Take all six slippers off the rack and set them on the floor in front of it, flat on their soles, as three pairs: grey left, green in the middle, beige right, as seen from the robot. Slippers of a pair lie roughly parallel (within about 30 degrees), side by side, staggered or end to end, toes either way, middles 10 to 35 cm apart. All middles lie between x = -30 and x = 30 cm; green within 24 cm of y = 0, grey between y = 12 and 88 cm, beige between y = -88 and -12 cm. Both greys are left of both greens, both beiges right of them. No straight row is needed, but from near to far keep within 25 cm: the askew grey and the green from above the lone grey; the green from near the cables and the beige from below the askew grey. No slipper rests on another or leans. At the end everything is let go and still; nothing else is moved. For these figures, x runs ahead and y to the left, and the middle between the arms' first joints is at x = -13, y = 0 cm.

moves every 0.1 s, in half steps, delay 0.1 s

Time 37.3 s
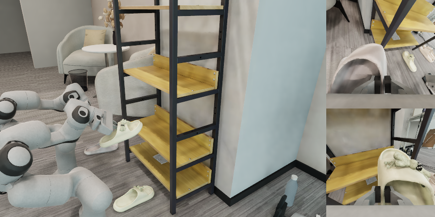C523 R436659540579557523523507403006e367623414 L382685620553584487528469409006e292626526

R469622531496482522494 L469570594514482489494
R471620531493482523494 L471572594516484489494
R472620529494484521494 L473572595518484491494
R474620529492486521494e519456581 L475574595518482491494
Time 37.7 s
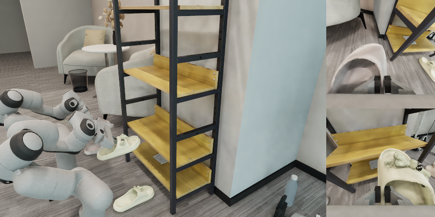C523 R430685546566570528534506406006e373614423 L375699640560580505538477410006e294620538

R473620531492486519494 L475576593518482491494
R477622532490486518494 L476582589518484491494
R479624533488486518494 L476584589518486493494
R487620532487488514494 L479590584515490495494
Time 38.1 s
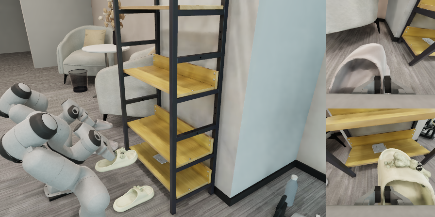C523 R425711550553580528543503410006e377608443 L369715658562575524548487413006e292621559

R494614531486490511494 L482594578515492495494
R503608527485492505494 L490602561513496496494
R509604524485494503494 L495608546511500498494
R520600520486498497494 L499600526506504501494
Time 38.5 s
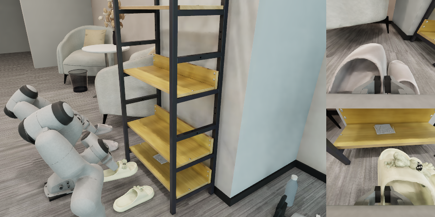C523 R426733555548585521548495412006e380609469 L367735670563571532551493414006e288633579

R524596515487498493494 L501588516
R514576511493498495494 L501566504502504500494
R504558509498500498494 L500552502
R501534506 L500534502
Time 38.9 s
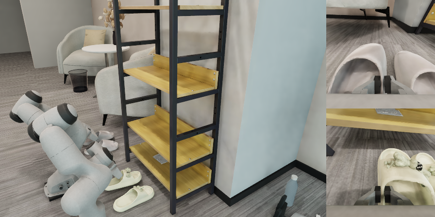C523 R430750556551585516548487413006e376619485 L367749672564570532549494413006e286643589

R499524506 L498526502
R497508505502500500535 L502512500500500502535
R497502505500500500535 L502506502500500502535
R499498506500500500530 L500502502500500502531
